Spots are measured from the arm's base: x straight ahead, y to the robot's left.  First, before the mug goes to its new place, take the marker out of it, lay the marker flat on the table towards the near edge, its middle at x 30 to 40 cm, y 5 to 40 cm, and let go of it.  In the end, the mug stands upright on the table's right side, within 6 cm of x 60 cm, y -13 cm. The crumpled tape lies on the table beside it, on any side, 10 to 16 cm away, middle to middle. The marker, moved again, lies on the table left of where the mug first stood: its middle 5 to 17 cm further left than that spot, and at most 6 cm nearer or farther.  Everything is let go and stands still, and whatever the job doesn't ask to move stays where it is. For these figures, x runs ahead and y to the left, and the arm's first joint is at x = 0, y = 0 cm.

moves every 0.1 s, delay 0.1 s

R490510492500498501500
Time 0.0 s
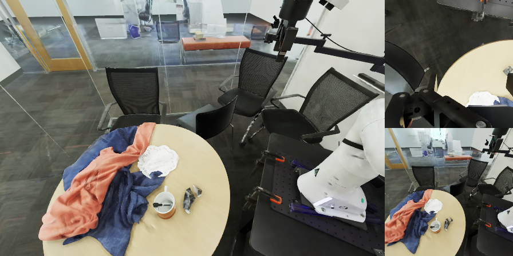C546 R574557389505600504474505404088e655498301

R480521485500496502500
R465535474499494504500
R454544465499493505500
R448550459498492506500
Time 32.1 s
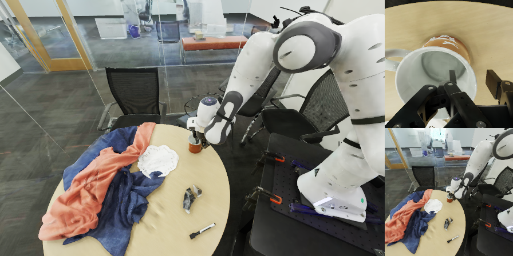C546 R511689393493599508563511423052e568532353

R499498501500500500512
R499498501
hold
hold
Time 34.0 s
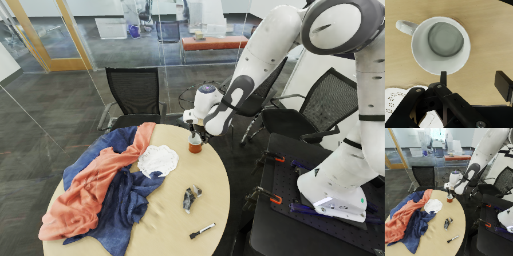C546 R507670382494600507575509434064e574519345

R488512409498478497500
R486513412498479497500
R484512416498480498500
R482512418499481498500
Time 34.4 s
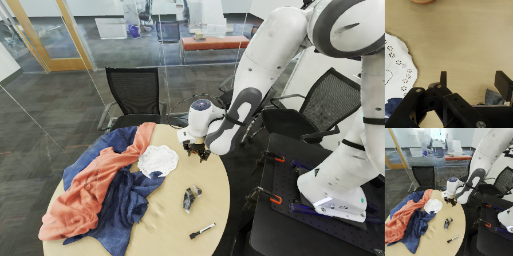C546 R503673354497600503589505454064e571517336

R481514418499481498500
R481516417498481498500
R481517424498483498500
R480517432498485498500
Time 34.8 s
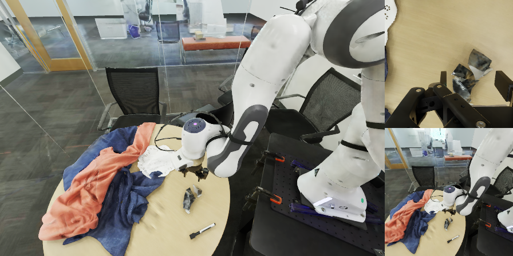C546 R499676328499600501597502474064e567519328

R481515448499489498500
R482514458499491499500
R486511475500495499500
R489509487
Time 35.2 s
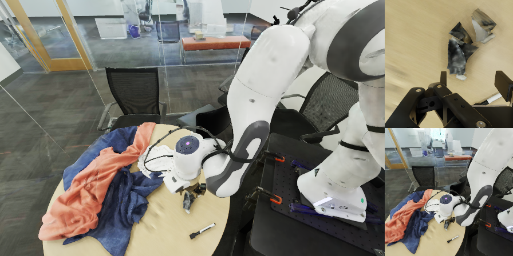C546 R496678314500600500599500486064e563521323

R491508495
R492507498
R493506498
R494506498
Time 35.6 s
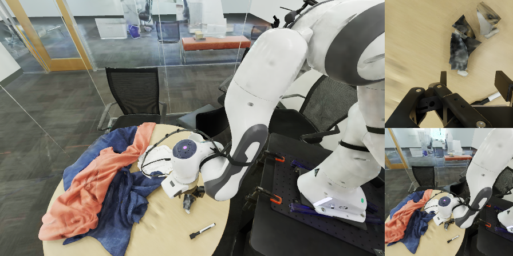C546 R494679313501600501599499487064e562523322

R496504498
R498502498
R499500498
hold
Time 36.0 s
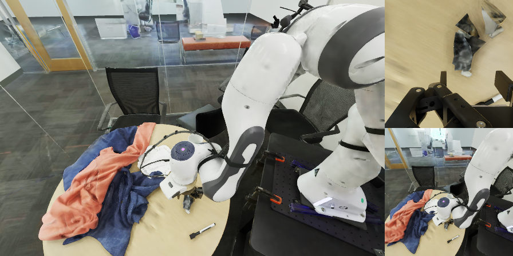C546 R493680313501600501599499486064e561524323

hold
hold
R502499501
R502499501
R502499501
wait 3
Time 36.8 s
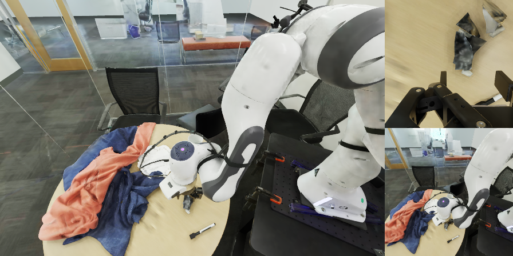C546 R493680313501600500599499486064e561524323

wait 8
R499515500500502501500
R499532501500503501500
R498545501500504501500
R496555501500504501500
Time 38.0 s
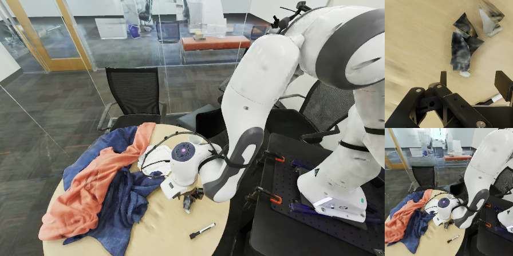C546 R495684313501600500599499484064e559527323

R492553501500504502500
R488547500501503502500
R487537500501503502500
R486529500501502502500
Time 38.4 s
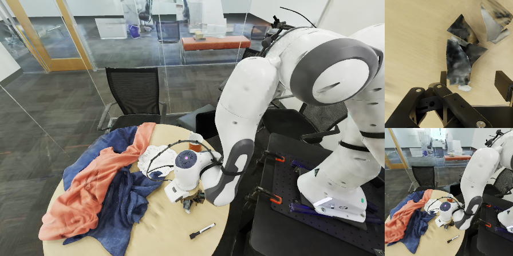C546 R496695313502600499598498481064e555534323

R487523501501502502500
R488519501502501502500
R489516502502501502500
R490513501
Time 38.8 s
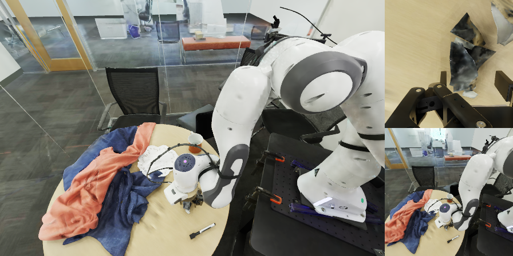C546 R495699313502600499598498480064e553537323

R491512501
R491511501
R492511501
R493510500
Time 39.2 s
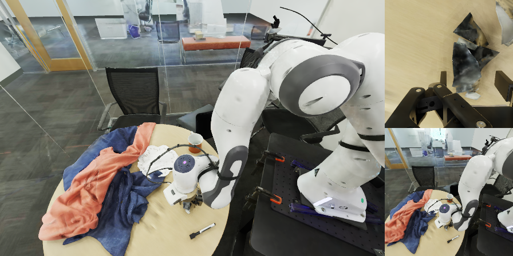C546 R494700313501600500598499480064e552539322

R495508500
R497504500
hold
R500498501
